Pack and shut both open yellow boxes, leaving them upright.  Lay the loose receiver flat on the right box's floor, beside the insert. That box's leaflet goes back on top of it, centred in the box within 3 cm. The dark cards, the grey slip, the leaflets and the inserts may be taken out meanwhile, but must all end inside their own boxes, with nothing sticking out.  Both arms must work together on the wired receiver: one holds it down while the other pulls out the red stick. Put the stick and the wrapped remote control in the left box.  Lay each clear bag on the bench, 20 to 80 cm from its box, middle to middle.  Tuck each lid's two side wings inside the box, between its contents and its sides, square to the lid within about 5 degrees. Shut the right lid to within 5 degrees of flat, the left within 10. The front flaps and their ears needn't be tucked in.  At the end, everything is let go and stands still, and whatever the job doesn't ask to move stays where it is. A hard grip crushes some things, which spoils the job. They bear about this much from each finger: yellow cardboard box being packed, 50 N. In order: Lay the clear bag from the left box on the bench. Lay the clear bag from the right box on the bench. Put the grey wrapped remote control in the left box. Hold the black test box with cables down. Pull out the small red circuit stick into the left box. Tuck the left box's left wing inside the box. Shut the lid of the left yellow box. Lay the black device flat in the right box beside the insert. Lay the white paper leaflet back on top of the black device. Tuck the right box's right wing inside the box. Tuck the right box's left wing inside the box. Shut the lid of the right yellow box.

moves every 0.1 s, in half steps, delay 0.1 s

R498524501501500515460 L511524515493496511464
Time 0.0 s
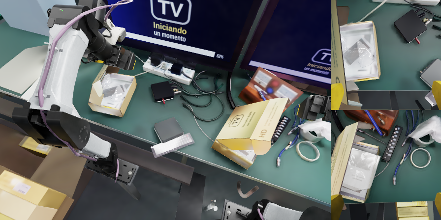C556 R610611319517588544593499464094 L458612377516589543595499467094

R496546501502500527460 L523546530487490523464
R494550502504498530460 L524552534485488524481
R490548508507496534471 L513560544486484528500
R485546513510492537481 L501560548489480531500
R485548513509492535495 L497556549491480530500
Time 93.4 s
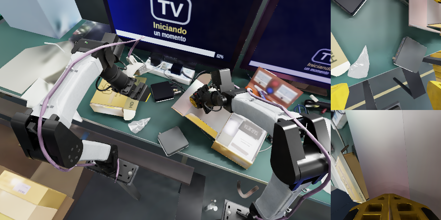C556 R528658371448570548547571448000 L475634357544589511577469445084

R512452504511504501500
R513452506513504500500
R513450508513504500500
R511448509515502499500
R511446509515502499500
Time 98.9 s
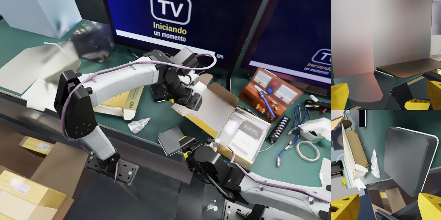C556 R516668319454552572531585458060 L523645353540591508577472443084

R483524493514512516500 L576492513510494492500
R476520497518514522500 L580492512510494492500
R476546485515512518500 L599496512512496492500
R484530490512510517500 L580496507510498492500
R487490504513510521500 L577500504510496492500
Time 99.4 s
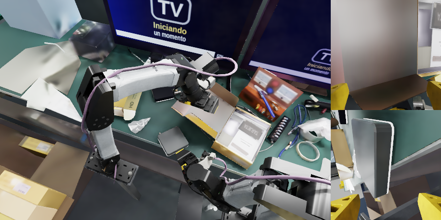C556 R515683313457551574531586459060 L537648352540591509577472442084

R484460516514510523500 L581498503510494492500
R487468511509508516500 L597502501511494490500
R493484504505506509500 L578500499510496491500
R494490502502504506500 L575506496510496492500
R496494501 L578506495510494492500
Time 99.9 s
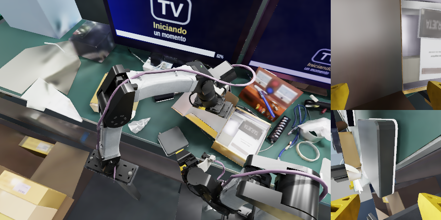C556 R513681314456543579522590463060 L550652350540591509577473442084

R496498501 L594510492511494490500
R496498501 L575508492510496491500
R496498501 L570514489510494491500
L574514488509492489500
L584516487511492488500
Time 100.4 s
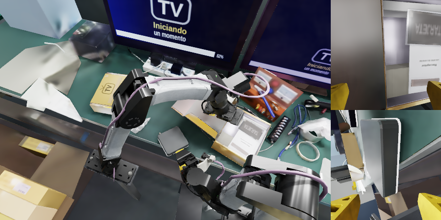C556 R513680315456542579520591463060 L561658346540591511577473442084

L574512488509494489500
L563510486510494491500
L554506491509494489500
L551502494511494488500
L548504492509494489500
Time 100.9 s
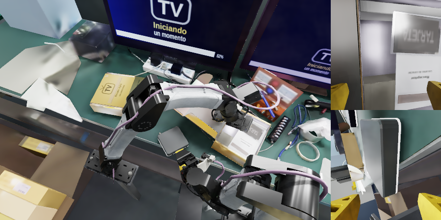C556 R513680315456543579521590463060 L570664342541590513578473443084

L544502494510494491500
L543498496510494491500
L540496499510496491500
L537496498508496491500
L535496499508496491500
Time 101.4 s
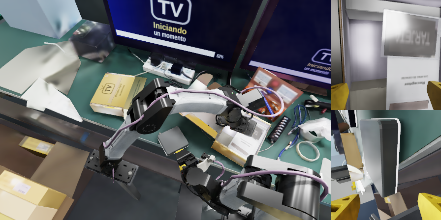C556 R513680315456543579521590463060 L574667340542590514578472444084

L535498497508496491500
L531494498508498491500
L529492499508498491500
L526488502508498491500
L525488504508498493500
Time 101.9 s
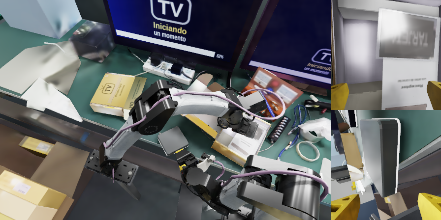C556 R513680315456543579521590463060 L576668339543589514578472445084

L524490503508498493500
L522490503508498493500
L517492501506498494500
L511494503
L508496504
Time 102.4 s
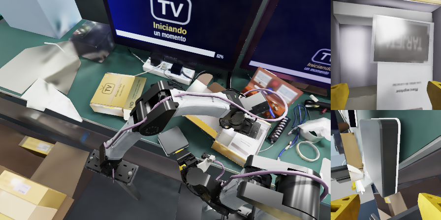C556 R513680315456543579521590462060 L578667339545588517578471444084

L504498505
hold
hold
hold
R490510514 L511524503
R477522527 L525548504
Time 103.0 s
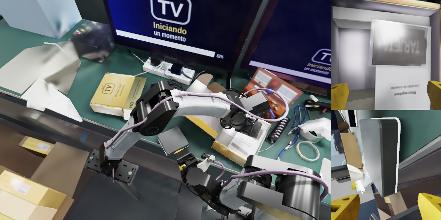C556 R512680315456543579521590463060 L579667340546587518578471444084

R471530535 L534566506497500499500
R476532535 L535572505495500497500
R482522533 L537552503489500485500
R481518532 L536534501481502475500
R488514521 L532506494474502466500
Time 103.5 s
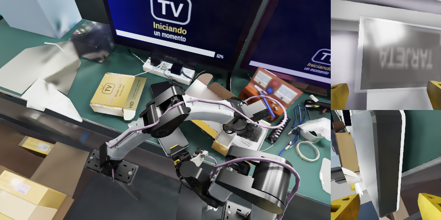C556 R507684321456543579521590462060 L586679340548586517577468445084

R494512508 L526486496468502462500
R500510500 L518468498468502460500
R502510499 L511452494470502461500
R504510499 L505440496473502465500
R504512501 L502446499481500475500
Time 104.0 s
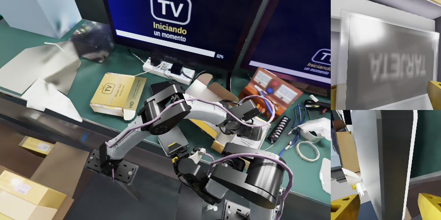C556 R506685323455542579520591463060 L590681339564577504569446452084

R504510499 L498448501484500478500
R504506501 L496448501487502479500
L494444502486502477500
L493444504484502476500
L493446504484500478500
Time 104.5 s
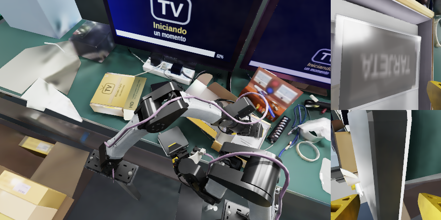C556 R506686323455542579521591463060 L590677339572570498563435457084

R501504497 L493452504490500482500
R501504497 L493458504494500489500
R501504497 L493462504497502491500
L491462505497502492500
L491464505497502492500
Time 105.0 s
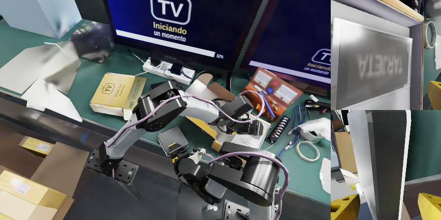C556 R506686323455543579521591463060 L591676339575566496559429461084

L491464505498502494500
L493466504
L497476503
L496492495
L497504491
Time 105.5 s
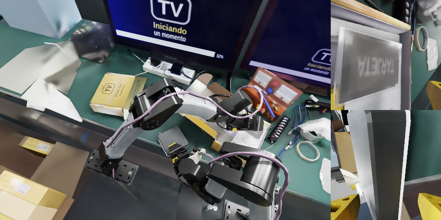C556 R506686323455543579521590463060 L590670341578563496557427462084

L499508490
L499504492
L500504494
L501504496
hold
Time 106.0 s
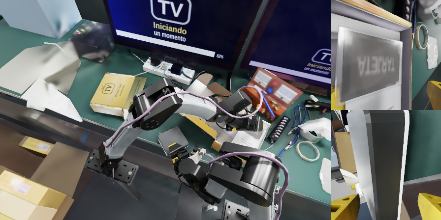C556 R506686323456543579521590463060 L590671340577563495557427462084

hold
R503500501500500500460 L497498503495500491460
R503500501500500500460 L494494506487500481460
R500500500500500500460 L496490506487500479460
R501506497499500496467 L501470510484498470460
R501504497499500496467 L508454512481498462465
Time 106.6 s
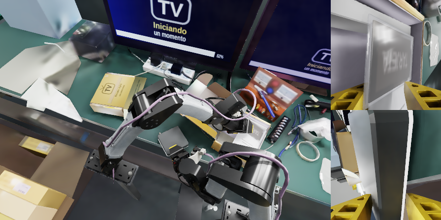C556 R506685323455542579520591463034 L587675340578562492556424466025

R502504499499500496467 L510452505484500465486
R504504499 L506482504489498480492
R504504499 L508486504494500487492
R502504499 L511486507496500489492
R502504499 L509488508499498490492
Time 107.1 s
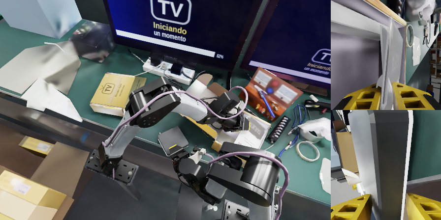C556 R506685323455542579520591463034 L587670340585551488546416472009

R502504499 L509488508499498492492
L508492506500500494492
L508494504
L505496503
L504500501
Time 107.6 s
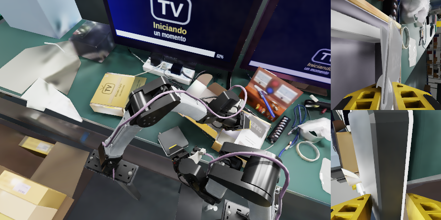C556 R506685323455542579520591463034 L587668341587548488543414473009

L504502501
L504502499
L502504499
L502504499
L502504499
L502504499
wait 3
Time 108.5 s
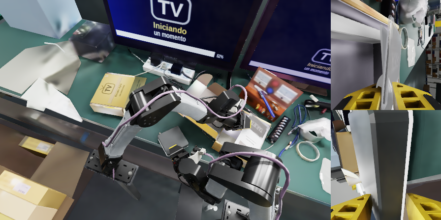C556 R506685323455542579520591463034 L588668341588547488542414473009

hold
R499476498 L496482501496498495492
R498452494 L493460504492498490492
R501422485496500499490 L490432508488498483492
R501400478492500503490 L485404507484500478492
R506378456484498501490 L469384527486500477492
R513374439472498497490 L454372545489500478492
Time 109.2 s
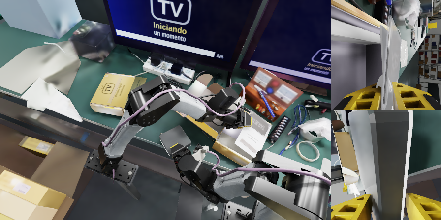C556 R509677320459550576528587459034 L588663342590541486538410479008

R518386441468498494490 L441386557492500484492
R525410448465500490490 L435416559495500491492
R532436449464500487490 L435444551
R520460460470500491490 L448472528495504504492
R516440465474500498490 L447474526496506506492
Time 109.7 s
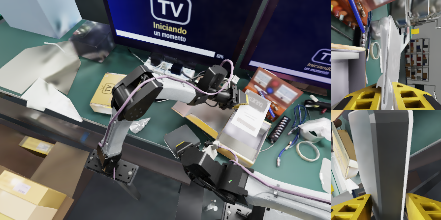C556 R514657311464566566538574445034 L580645356594530487528405483008

R511420471478500503490 L445462531499506503492
R511396475480502509490 L439448544
R501406485486504515490 L449444538
R506416487485504511490 L451436537504504499492
R513422487482506508490 L448438534504506499492
